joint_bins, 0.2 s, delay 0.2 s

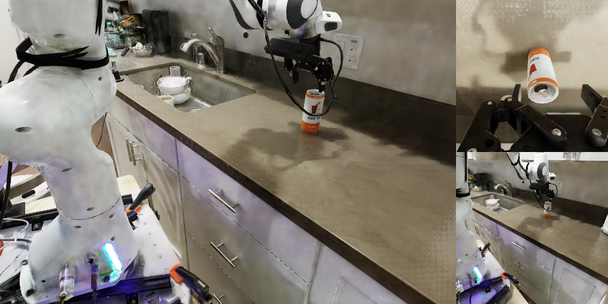R joints -33 15 44 -117 -17 146 12, 650 113 154, 30 6 -95, -18 98 1, 88. Camera 7 -505 438, 43 74 -51, 86 -51 0

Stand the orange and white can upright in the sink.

130 127 125 128 130 128 127 254
